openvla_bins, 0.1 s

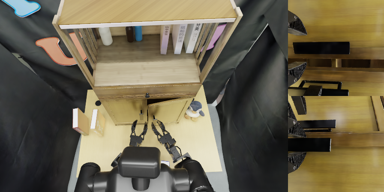R 76 186 1139, -50 -78 39, 87 -45 21, 29. L -21 190 1179, 23 -87 43, 97 20 -12, 57. Camera 1427, -2 -44 -90

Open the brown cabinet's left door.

133 137 123 128 125 122 52 130 122 130 129 128 128 135
